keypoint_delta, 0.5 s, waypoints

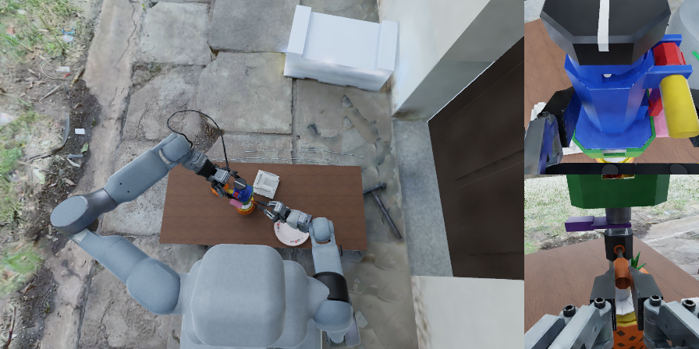R -31 1201 264, -89 22 41, 42 0 91, 13. L -86 1065 279, 72 60 -35, -45 1 -89, 65. Camera 1529, 0 95 31, 100 0 0

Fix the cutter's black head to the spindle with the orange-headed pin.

R490500504506500512496500489 L499503500501502504496503496
